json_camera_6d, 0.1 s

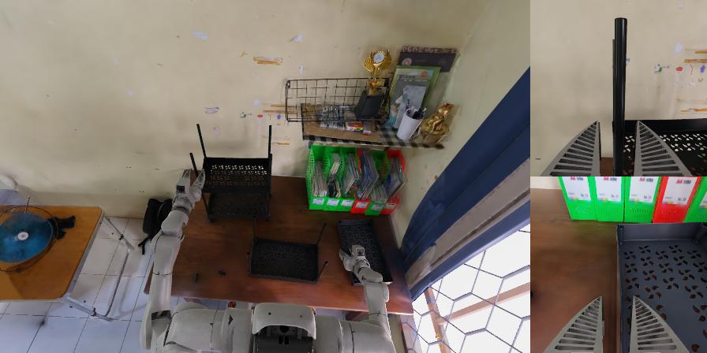R 425 398 1429, -5 -11 99, 100 -3 5, 39. L -311 -19 1220, 6 -64 77, 100 6 -2, 49. Camera 1389, 2 -62 -78
{"right": {"position": [0.425, 0.398, 1.429], "rotation": [-0.022, -0.993, -0.113, 0.999, -0.027, 0.046], "gripper": 0.039}, "left": {"position": [-0.311, -0.019, 1.220], "rotation": [0.032, -0.770, -0.638, 0.998, 0.061, -0.023], "gripper": 0.049}}

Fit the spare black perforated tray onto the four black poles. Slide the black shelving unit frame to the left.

{"right": {"position": [0.425, 0.398, 1.429], "rotation": [-0.020, -0.993, -0.113, 0.999, -0.025, 0.045], "gripper": 0.037}, "left": {"position": [-0.310, -0.019, 1.220], "rotation": [0.032, -0.770, -0.638, 0.998, 0.062, -0.025], "gripper": 0.047}}
